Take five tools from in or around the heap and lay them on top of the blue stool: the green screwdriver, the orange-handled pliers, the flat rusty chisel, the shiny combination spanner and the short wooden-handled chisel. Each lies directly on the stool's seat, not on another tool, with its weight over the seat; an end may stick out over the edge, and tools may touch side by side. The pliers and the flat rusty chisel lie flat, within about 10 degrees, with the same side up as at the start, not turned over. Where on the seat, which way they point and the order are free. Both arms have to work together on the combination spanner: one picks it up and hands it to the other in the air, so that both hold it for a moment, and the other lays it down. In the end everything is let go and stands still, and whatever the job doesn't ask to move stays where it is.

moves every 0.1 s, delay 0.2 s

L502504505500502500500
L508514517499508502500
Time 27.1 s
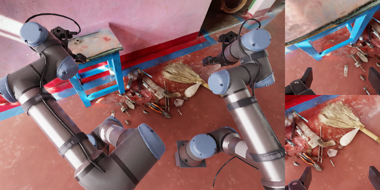C559 R597649389501588547600499500088 L416646387500589546600500500088

L520529535497517504500
L536545550496525506500
L554558556495529507500
L571567554496531508500
L582569545496531508500
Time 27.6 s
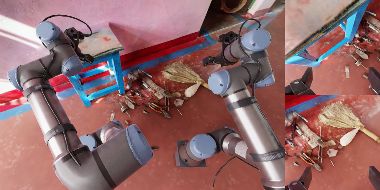C559 R597649389501588547600499500088 L425658401505590543597505477088

L583566532498528507500
L573555519498523506500
L549537509499515504500
L522516503500507502500
L505504501
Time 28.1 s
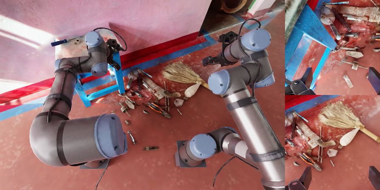C559 R597649389501588547600499500088 L459687418512593534577513438088

hold
hold
hold
L504502502499502500500
L514511508499507502500
L531525515497514504500
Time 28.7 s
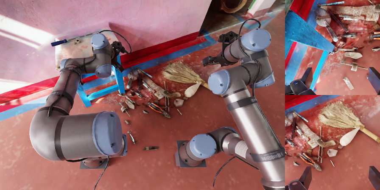C559 R597649389501588547600499500088 L462689419512593534575514435088

L549541520497522506500
L566555521496528507500
L581571517495534508500
L594585508495537509500
L602598496495540510500
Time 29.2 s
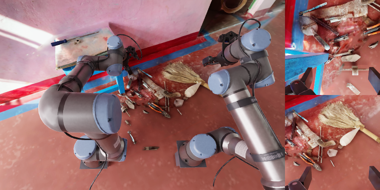C559 R597649389501588547600499500088 L482706427514596524550514415088

L606607481495541510500
L603613466495542510500
L596614452495540509500
L583611442496538509500
L569601439497534508500
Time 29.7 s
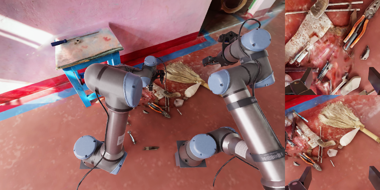C559 R597649389501588547600499500088 L529754421509599508487509401088

L552587442497528506500
L536566453498521505500
L520541470499513503500
L509517487500506501500
L502504498
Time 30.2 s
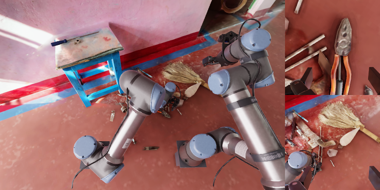C559 R597649389501588547600499500088 L556794397500600500443500418088

hold
hold
hold
L501506498500500500468
L501511497500500500468
L502515495500500500470
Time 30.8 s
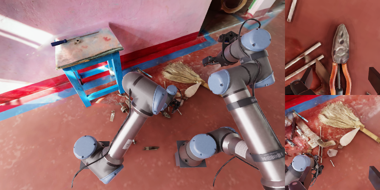C559 R597649389501588547600499500088 L557797395500600500441500420087

L502515495500500500485
L502515496
L501515497
L501516498
L501516499
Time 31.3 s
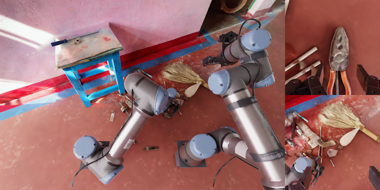C559 R597649389501588547600499500088 L557803393500600500441500419056

L501516500
L501515500
L501512500
L501509500
L501505500500500500460
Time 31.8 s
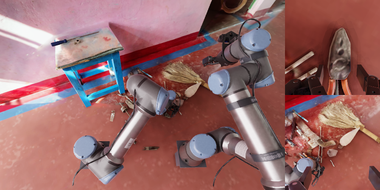C559 R597649389501588547600499500088 L558810393500600500441500419056

L501502500500500500460
L501500500500500500460
L500500499500501500460
L500500499500501500460
L500500500500500500460
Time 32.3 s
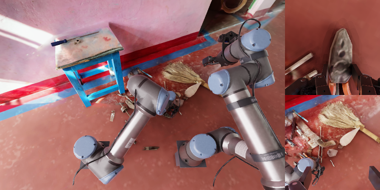C559 R597649389501588547600499500088 L558812393500600500441500419041

hold
hold
hold
hold
L500485500
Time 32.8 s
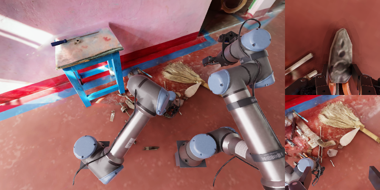C559 R597649389501588547600499500088 L558812393500600500441500420041

L500470500
L493450506500502500490
L487443513500503500490
L479439520500505500490
L476441522500505500490
L473442524500505500490
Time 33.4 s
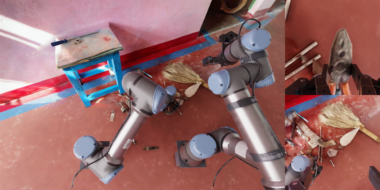C559 R597649389501588547600499500088 L555795395500600499438499421041

L473442524501505500490
L474442524501505500490
L474442523501505500490
L473442524500505500490
L473442525500505499490
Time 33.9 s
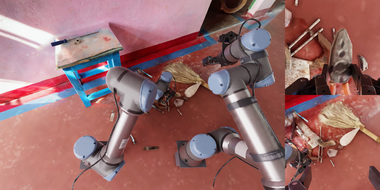C559 R597649389501588547600499500088 L543769405500600500432499427041

L474441525500505499490
L474441524500505500490
L474441524501506500490
L473442525501506500490
L473441525501505500490
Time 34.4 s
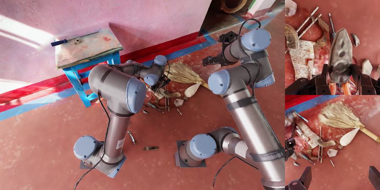C559 R597649389501588547600499500088 L530743415500600499426499433041

L474441525500505500490
L474442524500505500490
L473442524501505500490
L473441524501505500490
L473441524501505500490
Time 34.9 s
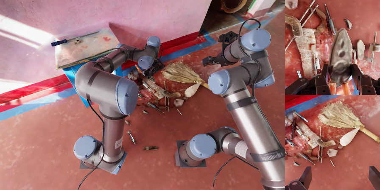C559 R597649389501588547600499500088 L518717425500600499420499440041

L473441524500506500490
L473442523500505500490
L473441524500505500490
L473442524501505499490
L473442524501506499490
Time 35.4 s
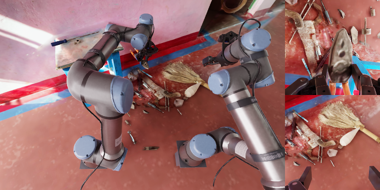C559 R597649389501588547600499500088 L505690435499600499415499447041

L473444523500505500490
L474443523500505500490
L473444523500505500490
L482464515500504500490
L492485507
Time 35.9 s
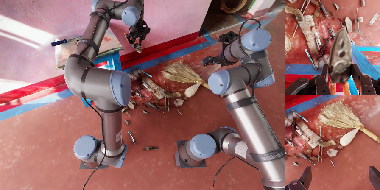C559 R597649389501588547600499500088 L493664446500600500411500455041

hold
hold
hold
L477507510
L426524527
L379540536
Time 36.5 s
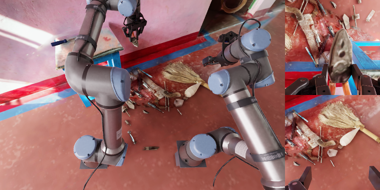C559 R597649389501588547600499500088 L489658449500600499410500457041

L386536527
L439518511
L484504502
hold
hold
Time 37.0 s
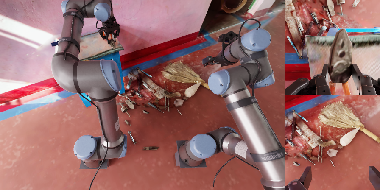C559 R597649389501588547600499500088 L452670458500600499410500457041

hold
L500506500
L500512500
L500511500
L500507500
L500505500
L500504500500499500515
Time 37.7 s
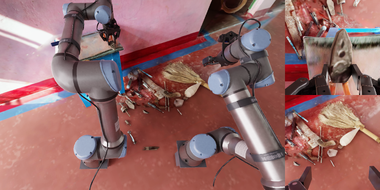C559 R597649389501588547600499500088 L452673458500600499410500457041

L500501500500499500515
L500500500500500500515
L500500500500500500510
L500498500
L500497500
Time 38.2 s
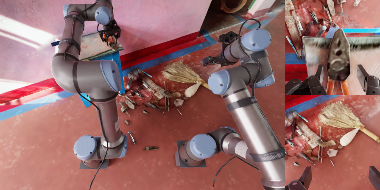C559 R597649389501588547600499500088 L452674458500600500410500457056

L500487500
L500477499
L508468490500501500493
L516467480500501500493
L525467470500500500485
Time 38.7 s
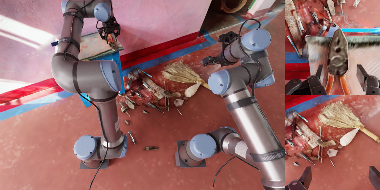C559 R597649389501588547600499500088 L452669457500600500410500456055

L527469466500500500491
L518482477500500500492
L507494490
hold
hold
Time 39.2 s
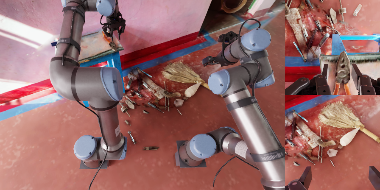C559 R597649389501588547600499500088 L462656446500600500410500457040

hold
L505506500
L521519497500497500500
L543537491500495500500
L563555482500492500500
L576566470500491500500
L582575458500490500500
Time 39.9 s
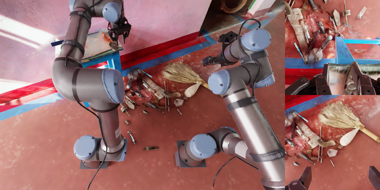C559 R597649389501588547600499500088 L472666445500600500412500453040

L582578445500490500500
L576578436500489500500
L565571431500490500500
L551560434500491500500
L536545445500493500500
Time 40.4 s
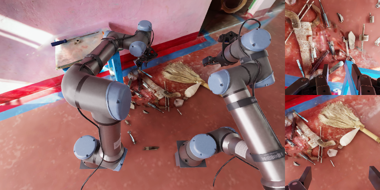C559 R597649389501588547600499500088 L508700423500600499421500439040

L522528464500496500500
L509512484
L503502496
hold
hold
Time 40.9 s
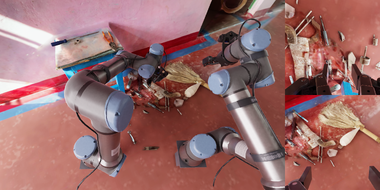C559 R597649389501588547600499500088 L521716405500600499426499433040

hold
L503507503501499500500
L510531511501497500500
L518565520500494500500
L523598523499491500500
L524619520499489500500
L522631512500488500500
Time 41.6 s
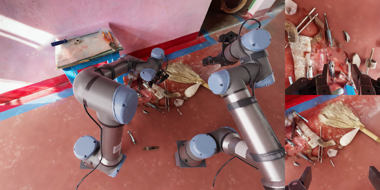C559 R597649389501588547600499500088 L526731410500600500429500429040

L516632500500489500500
L510620491500490500500
L504597486499492500500
L501562488499495500500
L500528494
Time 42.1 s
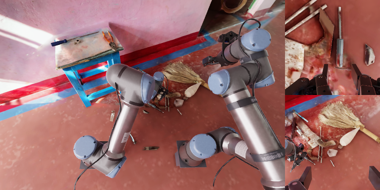C559 R597649389501588547600499500088 L533787413500600500443500418040

L500507499
hold
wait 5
L502505500500501500494
L503511499500502500494
L503510499500502500494
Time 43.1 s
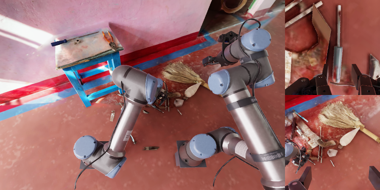C559 R597649389501588547600499500088 L534799411500600500445500416040

L503511498500502500500
L503512499500503500500
L502511499
L501510499
L501512499
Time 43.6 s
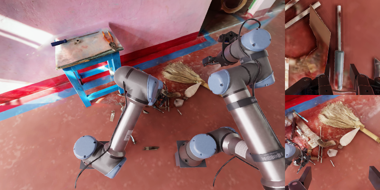C559 R597649389501588547600499500088 L535804411500600500442500419034

L501511499
L501511500
L501512500
L501511499
L501508499
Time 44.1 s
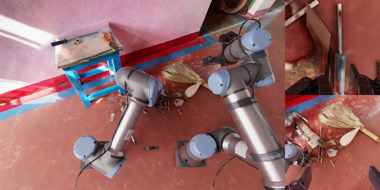C559 R597649389501588547600499500088 L535809411500600500441500419034

L500506499
L500505500500500500466
L500502500500500500466
L500500500500500500468
L500500499500500500482
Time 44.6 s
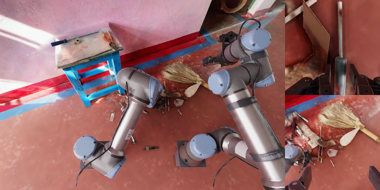C559 R597649389501588547600499500088 L535812411500600500441500419025

L500500499500500500482
L500500499500500500482
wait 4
L500486500
L500471500
L493452502500501500490
L486444503500503500490
L477439505501504500490
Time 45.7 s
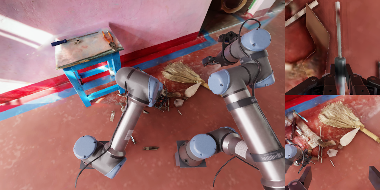C559 R597649389501588547600499500088 L535806410500600499441500419018

L473440506501505500490
L470442507501505500490
L470442507500506500490
L470443506500506500490
L470442506500506500490
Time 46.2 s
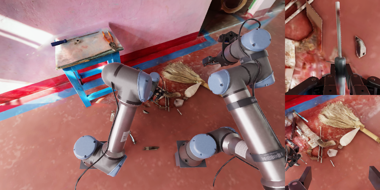C559 R597649389501588547600499500088 L524779412500600500436500423018

L470442506500505500490
L470442506500505500490
L470443506500506500490
L470443506501506500490
L470442506501506500490
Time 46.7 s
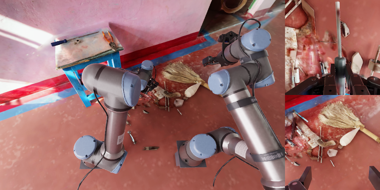C559 R597649389501588547600499500088 L510753414500600499429499430018

L470441506501505500490
L470441506500505500490
L470442507500505500490
L470442507500506500490
L470442507501506500490
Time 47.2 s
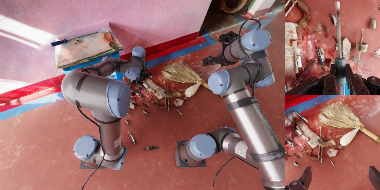C559 R597649389501588547600499500088 L497727415500600499423500436018

L470441506501506500490
L470441506501505500490
L470441506500505500490
L470442506500505500490
L469442506500506500490
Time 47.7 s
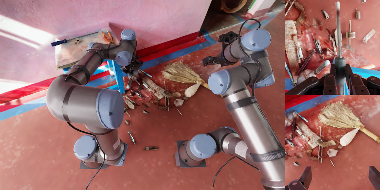C559 R597649389501588547600499500088 L483701417500600499417500444018

L469442506501506500490
L470441506501506500490
L470441506501506500490
L470442506500505500490
L469442505500505500490
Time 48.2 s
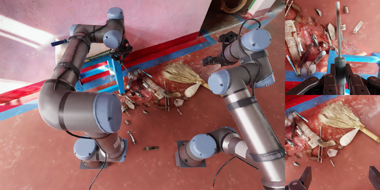C559 R597649389501588547600499500088 L469675419500600499412500452018

L481463503500503500490
L491485502
hold
hold
hold
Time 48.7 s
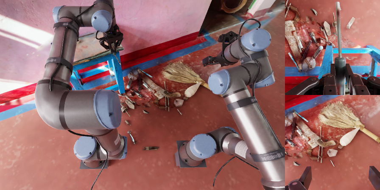C559 R597649389501588547600499500088 L460658420500600499410500457018

L493501515
L474506550
L448515590
L427527611
L423534602
L441529570
L470515532
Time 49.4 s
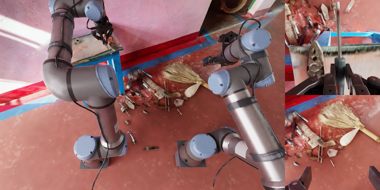C559 R597649389501588547600499500088 L440665451500600499410500457018

L492503508
hold
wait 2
L500505500
L500511500
L500511500
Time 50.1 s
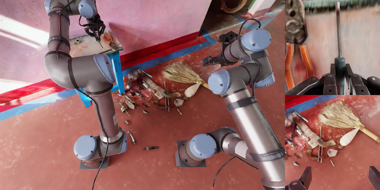C559 R597649389501588547600499500088 L429670464500600499410500457018

L500506500
L500505500
L500504499501500500516
L500501499501500500516
L500498499500500500516
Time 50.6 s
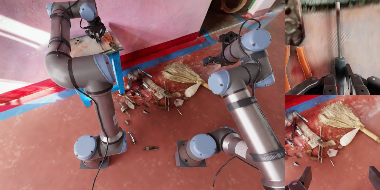C559 R597649389501588547600499500088 L429674464500600499410500457018

L500499500500500500509
L500498500
L500498500
L500486500
L500475500
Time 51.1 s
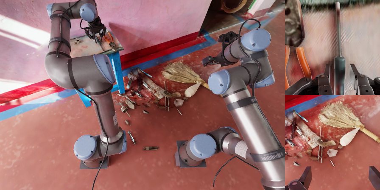C559 R597649389501588547600499500088 L429674464500600500410500457034

L508467490500500500505
L516467479500500500505
L525467469500500500511
L528469466500500500507
L519482477499500500506
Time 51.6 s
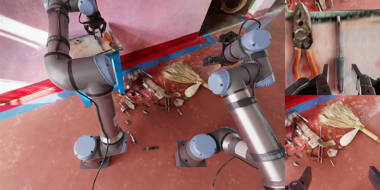C559 R597649389501588547600499500088 L432663459500600500410500457039

L508492490
hold
hold
hold
hold
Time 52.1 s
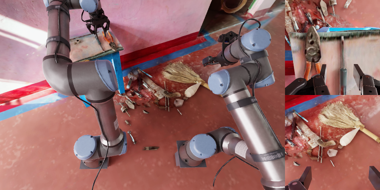C559 R597649389501588547600499500088 L438656452500600500410500457046

L507503497
L527509487499502500500
L554518471499505499500
L577525452498507499500
L590533434497508498500
L595539418496508499500
L591544406496509499500
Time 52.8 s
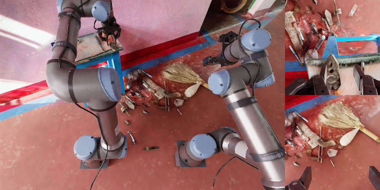C559 R597649389501588547600499500088 L459664441501600497407500462046

L580546399496509499500
L564545399496509499500
L548540408496507500500
L532532426497506501500
L518520453498503500500
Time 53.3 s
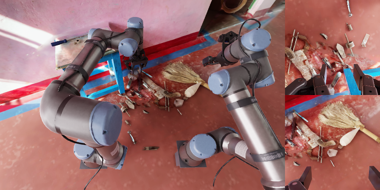C559 R597649389501588547600499500088 L497684399502599490403499475046

L507509479
L502502495
hold
hold
hold
